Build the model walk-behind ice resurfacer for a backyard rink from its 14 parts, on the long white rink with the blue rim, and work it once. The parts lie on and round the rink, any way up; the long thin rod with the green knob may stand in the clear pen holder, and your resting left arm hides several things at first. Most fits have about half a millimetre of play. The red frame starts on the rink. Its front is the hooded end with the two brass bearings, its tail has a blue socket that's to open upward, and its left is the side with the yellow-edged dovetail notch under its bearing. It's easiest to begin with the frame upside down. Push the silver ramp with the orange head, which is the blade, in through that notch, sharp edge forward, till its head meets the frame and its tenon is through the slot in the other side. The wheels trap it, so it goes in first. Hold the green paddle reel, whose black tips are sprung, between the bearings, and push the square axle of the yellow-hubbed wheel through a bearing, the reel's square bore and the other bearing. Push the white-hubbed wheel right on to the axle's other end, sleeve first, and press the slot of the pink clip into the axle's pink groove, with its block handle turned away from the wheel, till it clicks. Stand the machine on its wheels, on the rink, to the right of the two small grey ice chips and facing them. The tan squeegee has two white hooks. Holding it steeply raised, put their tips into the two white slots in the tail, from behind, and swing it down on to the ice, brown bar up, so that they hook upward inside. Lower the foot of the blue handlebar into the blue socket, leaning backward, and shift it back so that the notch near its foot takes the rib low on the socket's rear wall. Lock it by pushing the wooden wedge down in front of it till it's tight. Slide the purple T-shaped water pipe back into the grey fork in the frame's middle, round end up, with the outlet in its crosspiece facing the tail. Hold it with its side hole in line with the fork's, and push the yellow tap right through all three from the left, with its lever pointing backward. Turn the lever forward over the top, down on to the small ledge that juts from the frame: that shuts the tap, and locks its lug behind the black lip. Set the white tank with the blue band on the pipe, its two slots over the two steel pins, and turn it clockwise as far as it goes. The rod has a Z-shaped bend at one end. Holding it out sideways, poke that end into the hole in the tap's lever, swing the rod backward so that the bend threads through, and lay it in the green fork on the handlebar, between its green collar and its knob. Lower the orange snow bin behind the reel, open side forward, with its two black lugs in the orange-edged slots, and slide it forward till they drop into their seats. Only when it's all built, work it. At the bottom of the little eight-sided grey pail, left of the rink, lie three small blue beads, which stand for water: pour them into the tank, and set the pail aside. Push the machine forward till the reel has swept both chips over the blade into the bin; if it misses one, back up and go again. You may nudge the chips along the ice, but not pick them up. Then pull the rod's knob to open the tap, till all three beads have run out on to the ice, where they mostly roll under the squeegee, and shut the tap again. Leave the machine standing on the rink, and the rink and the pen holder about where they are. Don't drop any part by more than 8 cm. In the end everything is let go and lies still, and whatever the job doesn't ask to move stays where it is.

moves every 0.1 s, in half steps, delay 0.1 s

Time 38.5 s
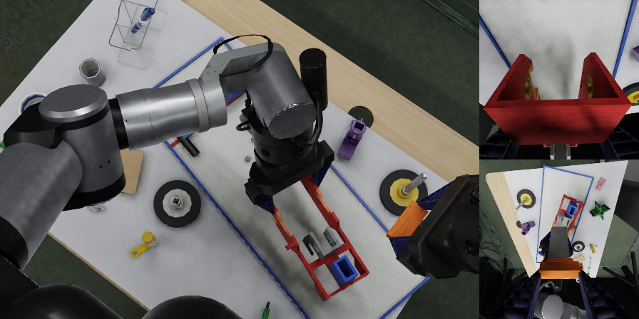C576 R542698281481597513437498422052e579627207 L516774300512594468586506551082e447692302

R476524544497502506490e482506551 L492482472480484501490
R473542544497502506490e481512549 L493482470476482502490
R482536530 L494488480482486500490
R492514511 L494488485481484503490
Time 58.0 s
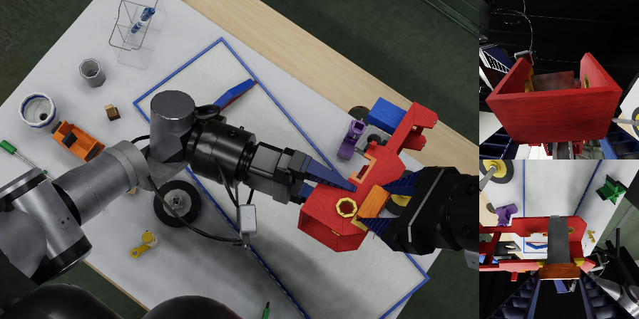C576 R538726290451585519445486418052e581655211 L535739294590491458504599488083e430711282

R501506497505504513490 L496516505
R502504499e498520492 L496518505
Re499514498 L496516505
L494516506
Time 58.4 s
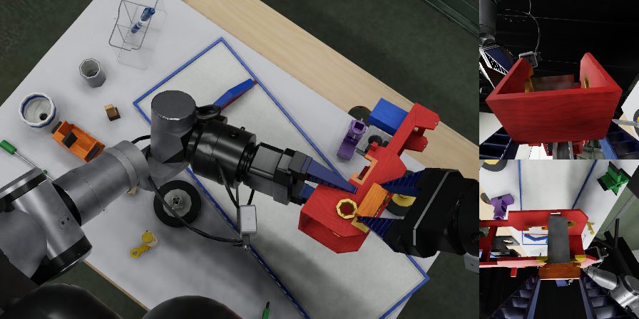C576 R537725290445581522445485418052e581658209 L535738293590491458505599488083e430711282

L494516506
L497516506
L497516506
L497516506
L495516507
L495516507
L496514505
L496514505
L496514505
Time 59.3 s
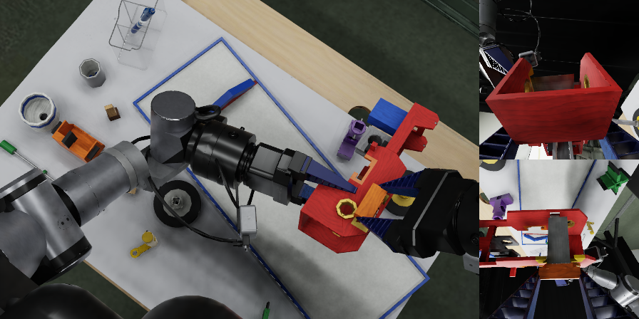C576 R537726290445580522445485418052e581659209 L535739294590491458504599488083e430711282

L496510502
L498506501
hold
hold
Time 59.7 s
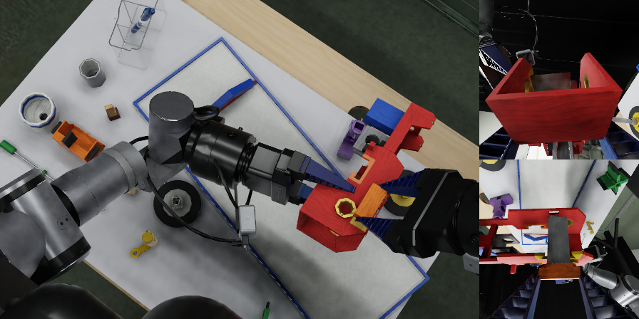C576 R537726290445580522445485418052e581659209 L535740294591492459503599488083e430711281

hold
R501504502
R501508502
R502510499
R502512499
R502512499e498522492
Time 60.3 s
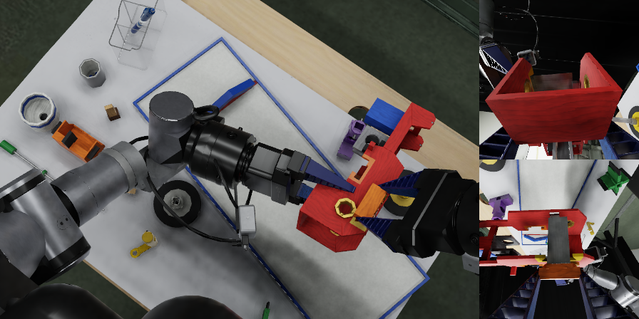C576 R537727290445580522445484418052e581660209 L535740294591492459503599488083e430711282

R502512499e497526490
R499510498
R499510498
R499508498
